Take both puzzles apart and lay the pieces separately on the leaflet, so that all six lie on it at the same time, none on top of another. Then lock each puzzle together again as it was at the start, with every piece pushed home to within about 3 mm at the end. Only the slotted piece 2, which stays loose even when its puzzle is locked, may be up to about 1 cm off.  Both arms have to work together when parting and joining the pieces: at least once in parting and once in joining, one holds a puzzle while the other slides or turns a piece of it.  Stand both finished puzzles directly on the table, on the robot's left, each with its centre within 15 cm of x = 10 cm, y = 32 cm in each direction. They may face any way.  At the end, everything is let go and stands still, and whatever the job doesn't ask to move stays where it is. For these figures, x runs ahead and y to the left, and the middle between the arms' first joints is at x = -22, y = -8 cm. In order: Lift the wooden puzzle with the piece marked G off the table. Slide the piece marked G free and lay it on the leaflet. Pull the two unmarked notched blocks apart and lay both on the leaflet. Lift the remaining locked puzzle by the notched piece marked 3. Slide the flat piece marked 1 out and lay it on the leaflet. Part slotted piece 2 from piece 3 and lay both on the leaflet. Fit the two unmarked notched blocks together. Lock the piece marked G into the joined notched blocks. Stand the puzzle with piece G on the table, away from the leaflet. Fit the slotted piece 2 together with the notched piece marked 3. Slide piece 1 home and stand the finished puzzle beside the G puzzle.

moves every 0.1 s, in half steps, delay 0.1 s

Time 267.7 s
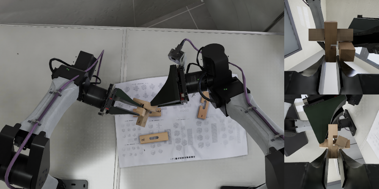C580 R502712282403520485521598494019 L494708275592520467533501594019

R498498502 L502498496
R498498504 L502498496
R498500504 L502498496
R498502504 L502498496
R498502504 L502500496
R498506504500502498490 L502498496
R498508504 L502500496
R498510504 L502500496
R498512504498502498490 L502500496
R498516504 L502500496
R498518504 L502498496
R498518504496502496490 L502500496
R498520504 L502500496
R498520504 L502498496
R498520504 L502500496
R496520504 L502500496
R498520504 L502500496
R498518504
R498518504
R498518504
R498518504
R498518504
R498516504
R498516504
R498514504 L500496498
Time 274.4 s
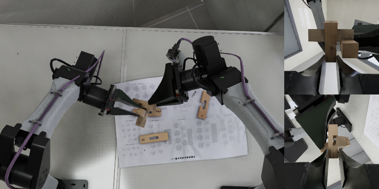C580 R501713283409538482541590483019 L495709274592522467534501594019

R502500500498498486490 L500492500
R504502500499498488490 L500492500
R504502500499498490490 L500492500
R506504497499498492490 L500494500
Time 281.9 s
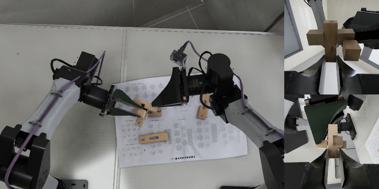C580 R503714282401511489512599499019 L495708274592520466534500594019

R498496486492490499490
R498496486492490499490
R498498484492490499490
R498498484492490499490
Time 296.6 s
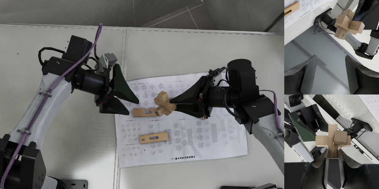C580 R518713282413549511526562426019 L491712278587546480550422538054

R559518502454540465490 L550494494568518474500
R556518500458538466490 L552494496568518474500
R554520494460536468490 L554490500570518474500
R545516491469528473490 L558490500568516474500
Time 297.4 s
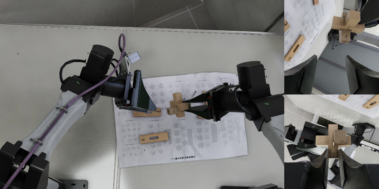C580 R526716281425566509518534408019 L503720279590542490542409492054

R518500502499512488490 L535472492532508482500
R518500502499512490490 L533472488528508483500
R518500502499512490490 L527470489525508485500
R518500502499510490490 L525472487521508486500
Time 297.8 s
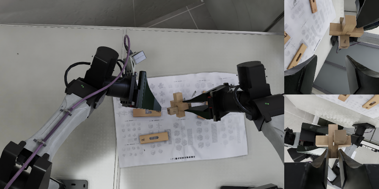C580 R526716281426566510518534408019 L507720280591540493539409483054

R518500500499510490490 L527476485517506486500
R518500500499510490490 L527478485515506488500
R518500502499510490490 L522480483513506489500
R518500502501510490490 L517478486511506489500
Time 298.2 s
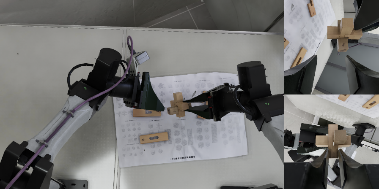C580 R527716281426566510518534408019 L509720280592539494537410479054

R518500502501510490490 L513478487509506489500
R518500502501510490490 L512480483507506491500
R518500502499510490490 L512480483507506491500
R518500502499510490490 L512480483507506491500
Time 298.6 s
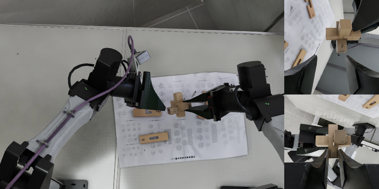C580 R527716281426566511517534408019 L509720280592539494537410479054

R514500500499508492490 L512480483507506491500
R512502501499508492490 L512480483507508491500
R510500501499506492490 L512480483507508491500
R510500501499506492490 L512480483507508491500
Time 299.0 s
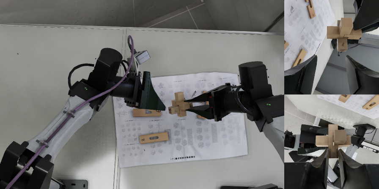C580 R527716281427567511517534407019 L509720280592539495537410479054

R510500501499506494490 L512480483507508491500
R510500501501506494490 L512480481507508491500
R510500501501506494490 L510480485507506491500
R510500501499506494490 L507480487507506491500
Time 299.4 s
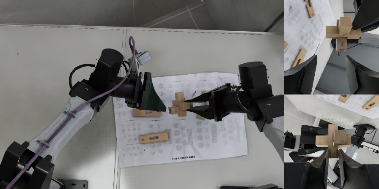C580 R528716281427567511517533407019 L510720280592539494537410478054

R510502499499506494490 L507480487507506491500
R510502499499506494490 L507482487507506491500
R510502501499506494490 L507482487507506491500
R510502499499506494490 L507482487507506491500
R510502499499506494490 L506482485505506491500
R510502499499506494490 L504482485505506491500
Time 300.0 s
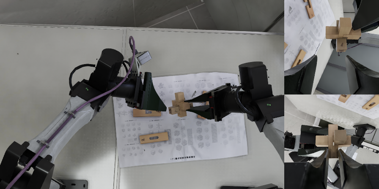C580 R528716281427567511517534407019 L510720280592539494537410478054

R510502499499506494490 L506482485505506491500
R510502499499506494490 L504482485505506491500
R510504499497506494490 L504482485505506491500
R508506499497504494490 L506482485505506491500
R504508500 L506482485505506491500
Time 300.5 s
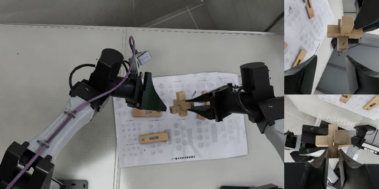C580 R528715281428568513515534407019 L510720280592539494537410478054

R502506498 L506482485505506491500
R502504500 L504482485505506491500
L504482485505506491500
L504482485505504493500
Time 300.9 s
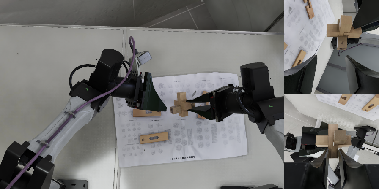C580 R529716281429569513515533407019 L510720280592538494536410477054

L505480487505504493500
L504480485503506494500
L505480487505504493500
L505478487505504493500
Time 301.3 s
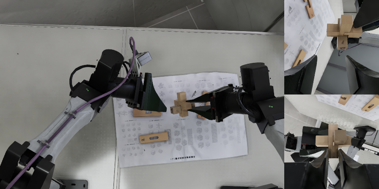C580 R529716281429570513515533407019 L510720279592538494536410477054

L509476489505506493500
L513474491505506493500
L521472492503506494500
L529468493503506494500
L536470496505504493500
L536472502505504493500
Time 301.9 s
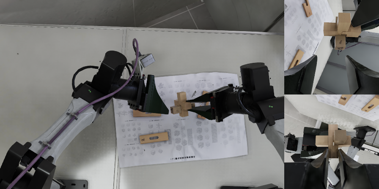C580 R529716281429570513515533407019 L513719277592538491535409477054

L533480506506502495500
L529484511506500495500
L529490511506500495500
L527490509506500495500
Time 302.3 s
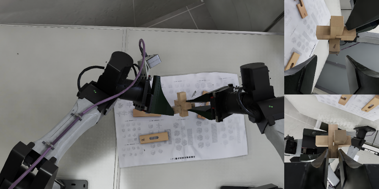C580 R529716281429570513515533407019 L516718277592538490535409477054

L525488509506500495500
L523486511508500495500
L521484512508500495500
L517484512508500495500
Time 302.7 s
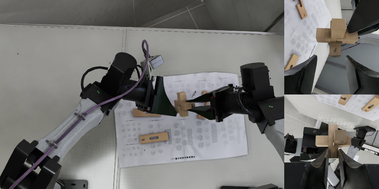C580 R529716281429570513515533407019 L518719277592538490535409477054

L515484510508500495500
L513484511507500493500
L513484511507500493500
L513484509505500493500
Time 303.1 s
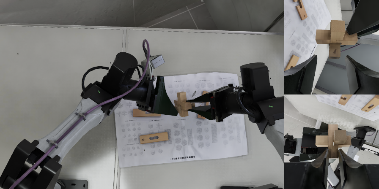C580 R529716281429570513515533407019 L518719277592538491535409477054

L513486507506500495500
L513488507506500495500
L511488507506500495500
L511488507506500495500
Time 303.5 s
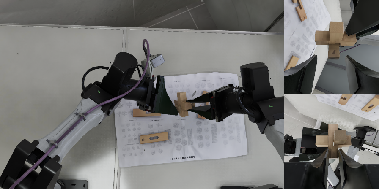C580 R529716281429570513515533407019 L518719277592537491535409477054

L511488505506500495500
L511488505506502495500
L511488505506502495500
L511488505506502495500
L511488505506502495500
L511488505506502495500
L511488505504500496500
L511488505
L511488505506500495500
L509490505
L509490505
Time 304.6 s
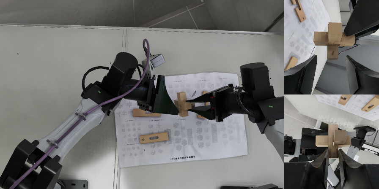C580 R529716281429570513515533407019 L519718277593537491534409476054

L507492505
L506492503
L506492503
L506492503
L506492503
L506492503
L506492503
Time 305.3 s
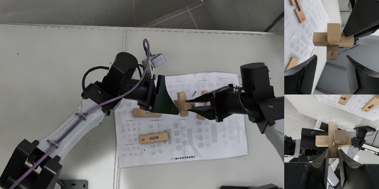C580 R529716281429570513515533407019 L519718277593536492533409475054

L504494504
L504494504
L502496504
L502496504
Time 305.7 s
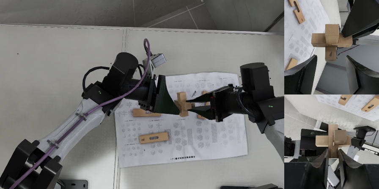C580 R529716281429570513515533407019 L519718278593536492533409475054

L502496504
L502496502
L502496502
L502496502
L502496502
L502496502
L502496502
L502496502
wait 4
L500500502500500500460
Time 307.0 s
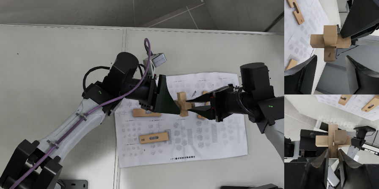C580 R529716281429570513515533407019 L520717278593536492533409474054

L500500502500500500460
L498500500500500500462
L498502500498502502481
L498502500498502502482
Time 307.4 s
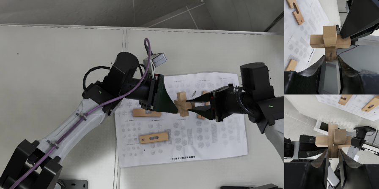C580 R529716281429570513515533407019 L520717278593536492533409474020

L498502500498500500482
L498504498502502502490
R498502498496498500490 L496504496504502504490
R498502498494498499490 L496504498515506506490
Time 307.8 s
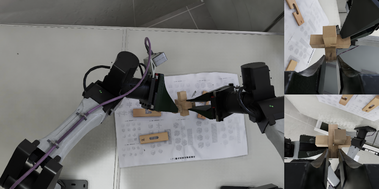C580 R529716282429570513515533407019 L520717278593536492533409474020

R498500498490498499490 L496504498525508507490
R500500498488496497490 L494504497535510510490
R500500496486494498490 L493506495542512511490
R497500494486494498490 L491504493548514515490
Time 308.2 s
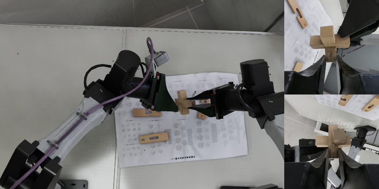C580 R529716283431572509516527405019 L520718279592539494534414461019

R497496492486492500490 L491500493550514515490
R495492492484494500490 L489496491554514514490
R495492492482494500490 L487496491554514514490
R495492492482494502490 L487496491554516516490
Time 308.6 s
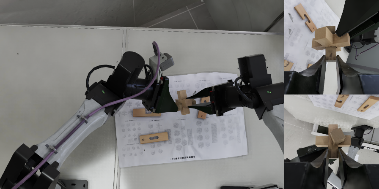C580 R530717283433574502519520404019 L520719280589545499536428441019

R495492492484494502490 L487496491552516516490
R495492492482494502490 L485496492552516516490
R493490491482492502490 L485494492552516514490
R493488491482492504490 L485494494552516514490
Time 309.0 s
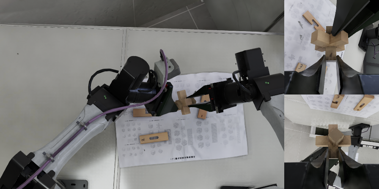C580 R530717284435576495521512403019 L520719281586550505535447423019

R493490489482494504490 L485494492552516516490
R494490487480494504490 L485496492550516517490
R492490487480494504490 L483496492550516517490
R493490489480492504490 L481496494550516515490
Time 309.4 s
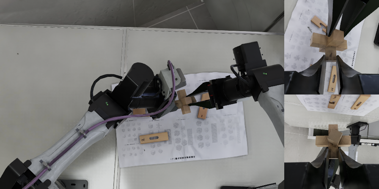C580 R530717284437577489523505403019 L520718281584553512532469410019

R492490487480492504490 L481498492548516515490
R494492483480494504490 L481500490540514514490
R494494483482494504490 L483502490534512512490
R496494482487496506490 L483504490523510508490
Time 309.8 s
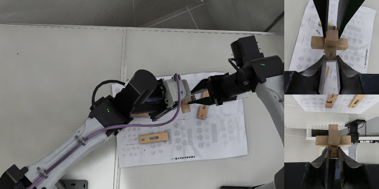C580 R529717285438576483525499403019 L520718282582555518528490404019

R494492483489496505490 L481504490517506506490
R494492483491498505490 L481504490511504505490
R494492483491498505490 L483502492508502503490
R494492485492498505490 L483500492506502503490
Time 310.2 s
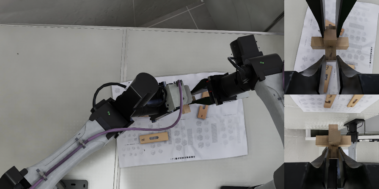C580 R529717285438576482525498403019 L520718282581555519526495404019

R494492485492498505490 L483500492
R494494485492498505490 L483500490
R494494485492498505490 L483500490
R494494485492498505490 L483500490
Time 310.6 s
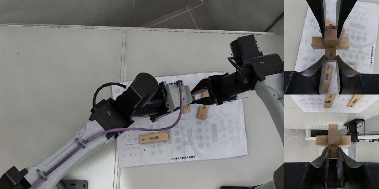C580 R529717285438576482525498403019 L520718282581555519526495403019

R494494485492498505490 L485500490
R494494485492498505490 L485500490
R496494484492498505490 L485500492
R497496488494498503490 L487502491
R497498490494498503490 L487504491
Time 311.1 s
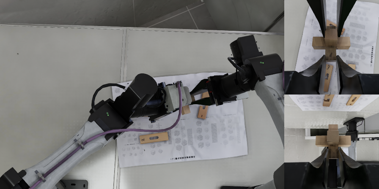C580 R529716284437575481526497403019 L520718281581555519525496403019

R497498490 L487504493
R497498490 L487504493
R497498492 L487504493
R497498492 L487504493
R497498492 L487504493
R497498492 L489506493
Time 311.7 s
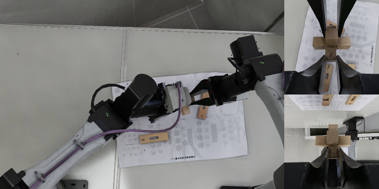C580 R529716284436574480526496403019 L519717281581555519525497403019

R499500494 L491506495
R502502496 L494508497
R502502496 L494508499
R502502496 L494508499
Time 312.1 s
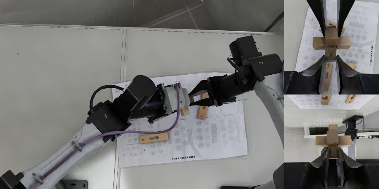C580 R528716283436574479526496404019 L519717281581555519525497403019

R502502496 L494508499
R502502496 L494508499
R502502496 L494508499
R502502498 L494508499
R502502498 L494508499
R502502498 L496508498
R504500498 L496506498
R504500498 L496506498
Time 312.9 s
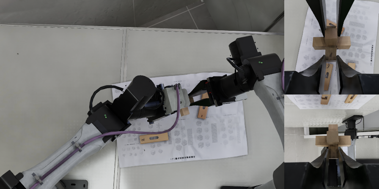C580 R528716283436574479526495404019 L519717280581555519524498403019

R504500498 L496506498
L496506498
R504500498500500498529 L496506498
R504500498500500498529 L496506498
R502500498500500498525 L498506498
L504494502
R500502504 L506488503
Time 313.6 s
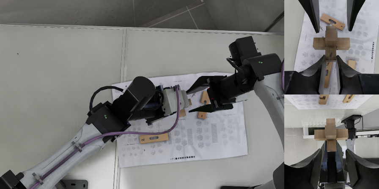C580 R528716282436574477527494404047 L517720280580557519525498403019

R501502506 L506488503
R501500506 L508488503
R507496507 L508488503
R511490509 L508488503
R522478514506500499500 L508488503
R532468519508500499500 L508488503
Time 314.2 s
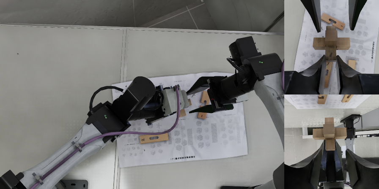C580 R529714282436573477528494404047 L517720280580558519525498403019

R545468521514496498500 L508488503
R548476519520492496500 L508488503
R548494515529486491500 L497486510499496494490
R548510513537482488500 L486484516497492494490
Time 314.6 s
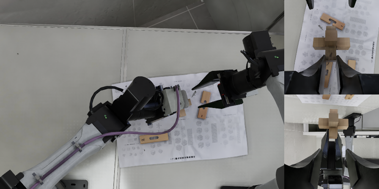C580 R535709285435574482530503404047 L517720280580558519525498403019

R548516515545480485500 L461480526495484492490
R548516517551480484500 L436478537491476493490
R542512515547484485500 L437482531489476493490
R538510518547486485500 L432490522485478496490
